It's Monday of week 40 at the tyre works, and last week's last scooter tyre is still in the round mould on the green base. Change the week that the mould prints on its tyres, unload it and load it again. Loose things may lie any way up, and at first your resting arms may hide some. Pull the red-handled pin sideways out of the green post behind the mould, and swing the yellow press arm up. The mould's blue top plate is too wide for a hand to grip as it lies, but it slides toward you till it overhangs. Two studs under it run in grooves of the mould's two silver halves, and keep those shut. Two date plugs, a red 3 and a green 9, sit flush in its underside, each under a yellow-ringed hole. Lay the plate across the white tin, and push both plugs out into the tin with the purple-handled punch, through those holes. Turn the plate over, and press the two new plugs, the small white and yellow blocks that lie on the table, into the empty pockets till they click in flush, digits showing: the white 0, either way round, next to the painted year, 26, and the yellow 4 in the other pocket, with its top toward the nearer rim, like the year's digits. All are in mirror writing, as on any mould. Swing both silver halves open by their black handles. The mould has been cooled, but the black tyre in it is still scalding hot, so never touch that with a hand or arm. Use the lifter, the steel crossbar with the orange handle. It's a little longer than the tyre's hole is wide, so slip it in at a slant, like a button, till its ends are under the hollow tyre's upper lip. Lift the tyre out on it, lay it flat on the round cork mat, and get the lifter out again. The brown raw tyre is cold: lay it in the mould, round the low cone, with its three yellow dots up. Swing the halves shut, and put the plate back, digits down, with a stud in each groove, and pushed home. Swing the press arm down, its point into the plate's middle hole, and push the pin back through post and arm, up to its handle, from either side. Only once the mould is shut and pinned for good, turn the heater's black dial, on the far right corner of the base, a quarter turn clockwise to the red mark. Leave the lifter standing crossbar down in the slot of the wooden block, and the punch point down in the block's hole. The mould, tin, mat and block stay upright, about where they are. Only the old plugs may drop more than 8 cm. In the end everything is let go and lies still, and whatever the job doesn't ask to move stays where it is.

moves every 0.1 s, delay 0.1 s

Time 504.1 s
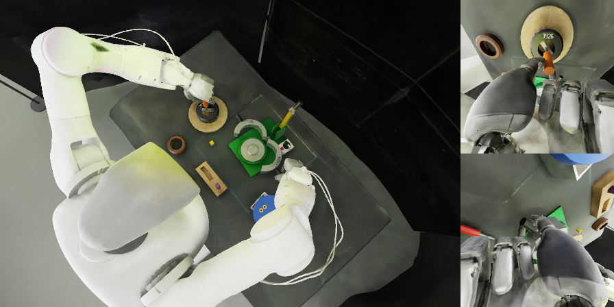C576 R539765300477596487433475430022e519647243 L462741370497598519600503500019e388634351

L497509500500500497490
L495505501499500496490
L493503501499500496490
L492502501500500495490
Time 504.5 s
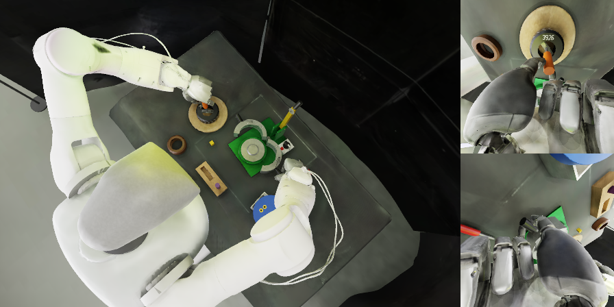C576 R539765300477596487433475430022e519647243 L460744370502598518600498500019e386636352

L493500500500500494490
L493500500500500495490
L493500501500500495490
L493500501500500495490
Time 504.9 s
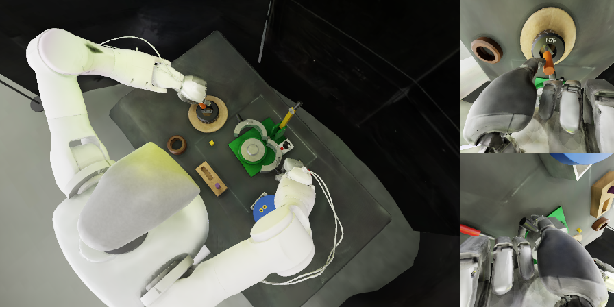C576 R539765300477596487433475430022e519647243 L457744370509598518600491500018e381638352

L494500501500500495490
L496500500499500494490
L496500500499500494490
L496500501500500495490
